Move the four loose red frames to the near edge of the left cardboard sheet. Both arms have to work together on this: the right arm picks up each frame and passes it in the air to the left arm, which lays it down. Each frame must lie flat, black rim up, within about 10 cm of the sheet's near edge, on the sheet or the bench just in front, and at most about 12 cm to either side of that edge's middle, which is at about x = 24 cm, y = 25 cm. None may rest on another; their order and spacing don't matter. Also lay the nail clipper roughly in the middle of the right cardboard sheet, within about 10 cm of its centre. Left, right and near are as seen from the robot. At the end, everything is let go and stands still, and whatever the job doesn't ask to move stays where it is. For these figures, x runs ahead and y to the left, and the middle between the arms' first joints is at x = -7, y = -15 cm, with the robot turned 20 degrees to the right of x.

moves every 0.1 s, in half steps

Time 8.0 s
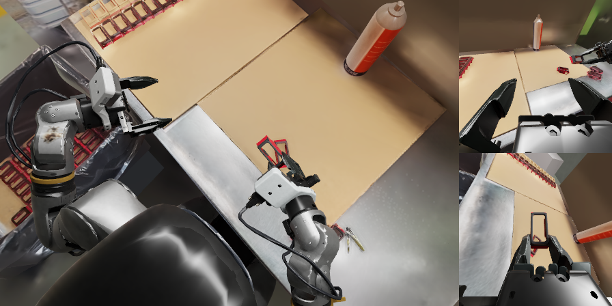C575 R521649289477549584570448549027e531640207 L468635314590527533536492407082e425638257

R496498504
R498498504
R498496504
R498496504
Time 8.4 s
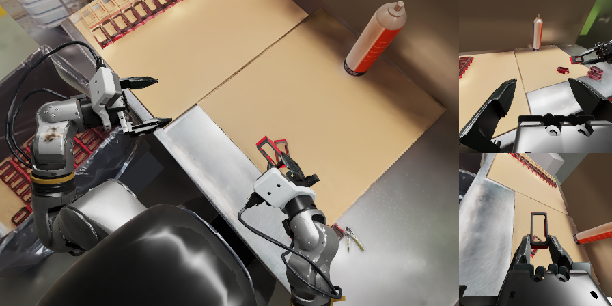C575 R521649289477549584569448550028e531640207 L468635314590527533536492407082e425638257

R498498504
hold
hold
hold
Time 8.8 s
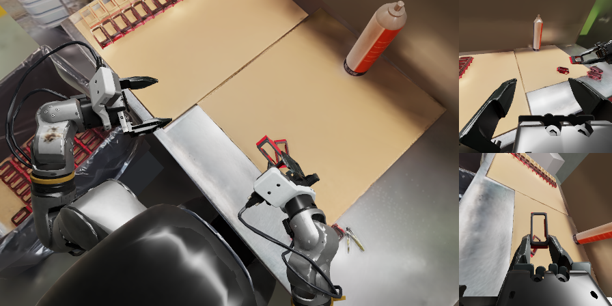C575 R521649290477550584569448550028e531640207 L468635314590527533536492407082e425638257

L504500502500502500500e500500503
L517500503504508502500e503502511
L537500504510516502500e504504524
L555500503515526505500e505504537
L571502499520534506500e507502548
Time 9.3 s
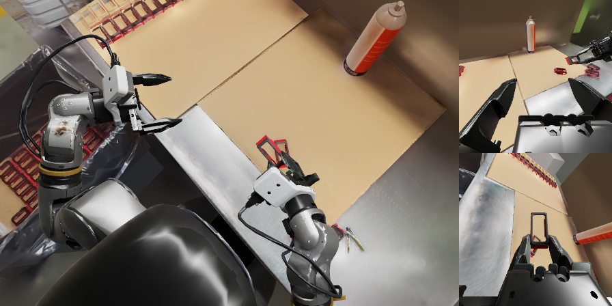C575 R521649290477549584569447550028e531640207 L475634314594526524525499403082e426638262

L584502495525540509500e511500558
L592504490529546511500e515498565
L595506481535550514500e517494570
L595510473538552517500e519488570
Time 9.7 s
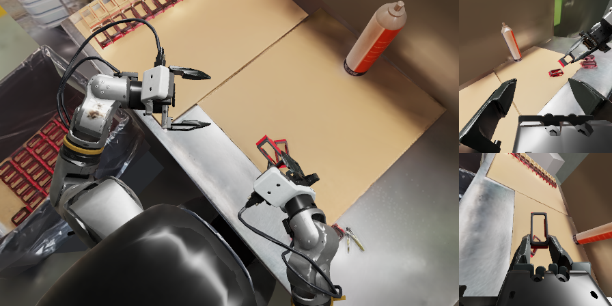C575 R521649290477549584569447550028e531640207 L492634312596529502496519402082e429638273

L590516464541552519500e521482568
L580520460542552521500e522478567
L569526459542552521500e522474561
L556530460542550521500e524470557
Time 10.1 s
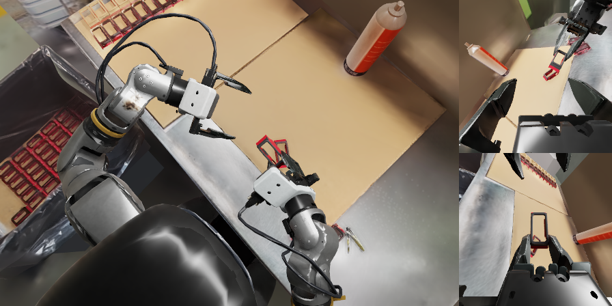C575 R521649290477549584569447550028e531640207 L506637305588543481462540417082e433634285

L541534464542546521500e520470550
L529536470539540521500e517470541
L519534476535534519500e515470536
L512528483529528516500e512474527
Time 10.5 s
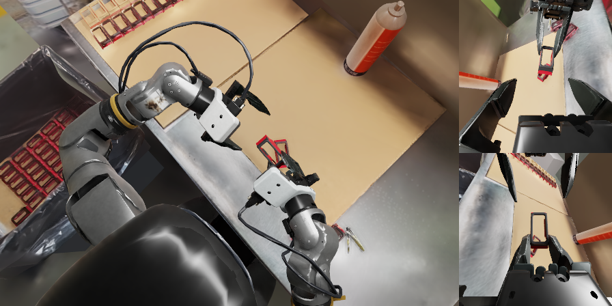C575 R521649290477549584569447550028e531640207 L511643300576559472438550439082e436629292

L506520492522522512500e509480521
L504512499514514506500e507486513
L503504503508506503500e503492506
L503498506
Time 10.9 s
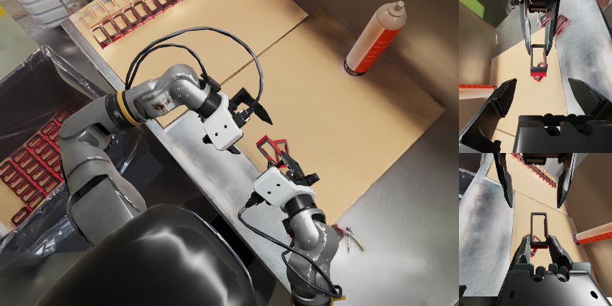C575 R521649290477549584569447550028e531640207 L511646298570564469431551448082e437627295

L503492506
L504492507
L504492507
L503492509
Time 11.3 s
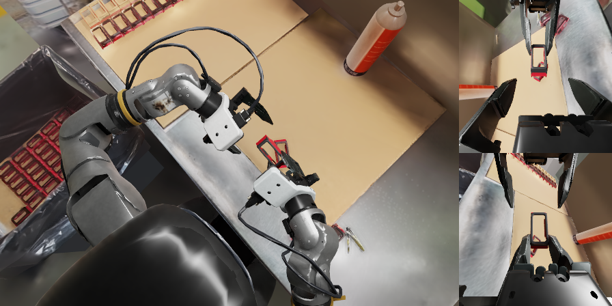C575 R521649290477549584569447550028e531640207 L511646298570564470431551449082e437627295

L501494507
L501494504
L501496504
hold
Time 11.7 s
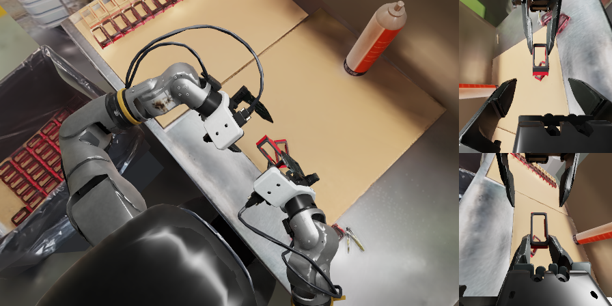C575 R521649290477549584569447550028e531640207 L511646299571564471432552449082e437626295

hold
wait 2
L507502493500500500468
L513504488500500500468
L516508482500500500482
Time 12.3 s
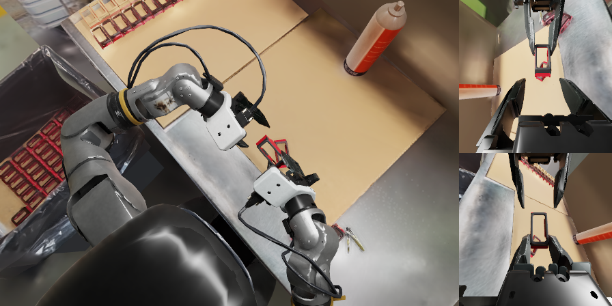C575 R521649290477549584569447550028e531640207 L512645299571564472432553449053e437626295

L516510479
L512508483
L510508485
L512508483
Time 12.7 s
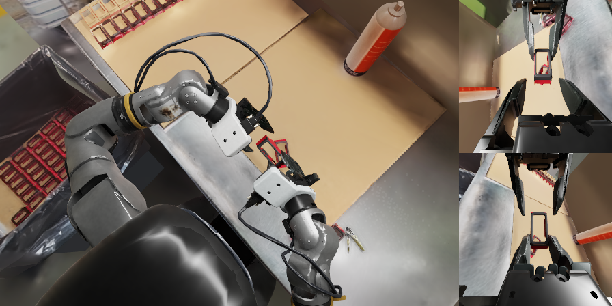C575 R521649290477549584569447550028e531640207 L514646297571564472432553449051e439627295

L513506485
L510506488497502500486
L507506487497500500486
L504506490497500500470
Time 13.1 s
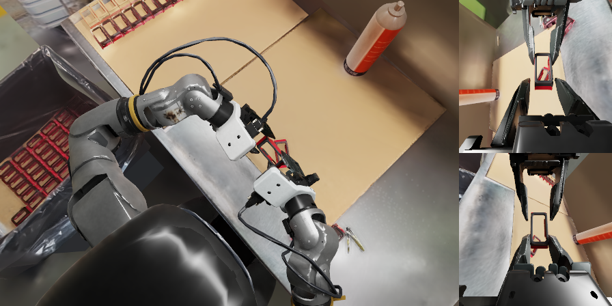C575 R521649290477549584569447550028e531640207 L516647295571564472432553449033e440628296

L503504492499500501476
L503502494499502501488
L503502494499502501488
L502502493499502499488
